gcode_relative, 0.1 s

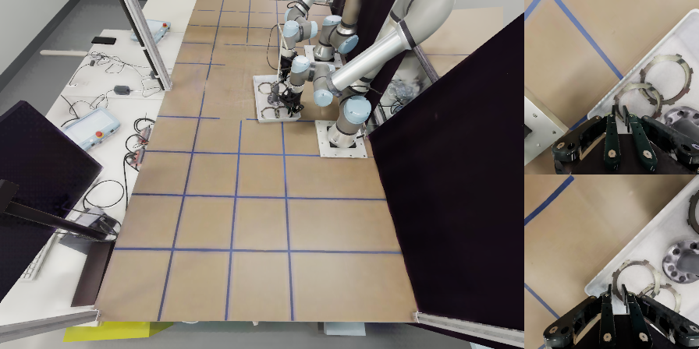R 297 -70 35, 0 0 -100, 63 78 0, 23. L 268 215 35, -1 -1 -100, 77 -63 0, 18. Camera 454 1085 914, -2 -47 -88, -100 -1 3

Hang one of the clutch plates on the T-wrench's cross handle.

T1 G91 G1 X0.0 Y0.0 Z0.0 A0.0 B0.0 C0.0 S22.7
T2 G91 G1 X0.0 Y0.0 Z0.0 A0.0 B0.0 C0.0 S17.8
